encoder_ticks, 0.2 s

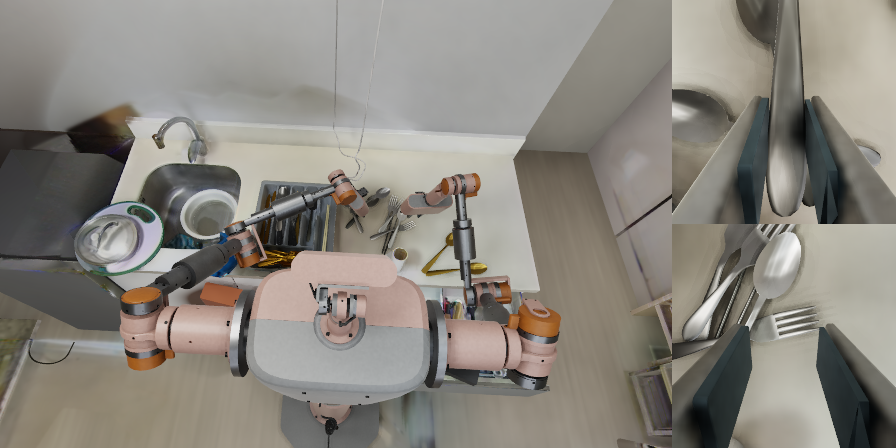R joints 135 -84 -101 -84 19 110 6, 533 -250 105, 25 13 -96, 16 -98 -9, 30. L joints -136 -107 156 -56 -31 70 -11, 577 -58 64, 23 -29 -93, -78 -62 0, 15. Camera -189 10 1293, 49 1 -87, 5 -100 2
3579,1092,896,1098,2268,3304,2117,30,500,836,3819,1412,1696,2846,1918,15

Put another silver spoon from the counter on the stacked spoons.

3580,1069,870,1101,2260,3289,2115,33,479,885,3774,1352,1615,2896,2106,0
